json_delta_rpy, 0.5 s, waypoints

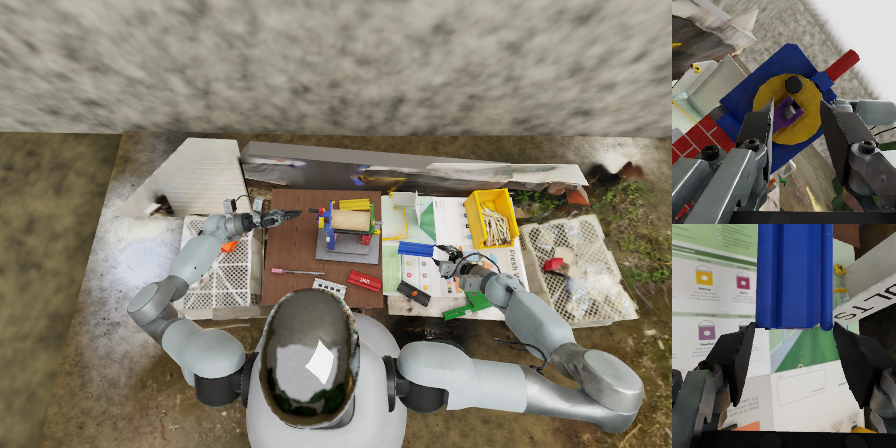R 379 -379 135, 56 45 -70, 80 -8 59, 50. L 474 111 254, 13 -98 16, -65 4 76, 29. Camera 63 -34 1337, 33 1 -94, 3 -100 0

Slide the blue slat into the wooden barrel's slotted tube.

{"right": {"position": {"x": 4.6, "y": 56.1, "z": 54.4}, "rotation": {"roll": -3.3, "pitch": -31.9, "yaw": 2.3}, "grip": 0.40}, "left": {"grip": 0.33}}
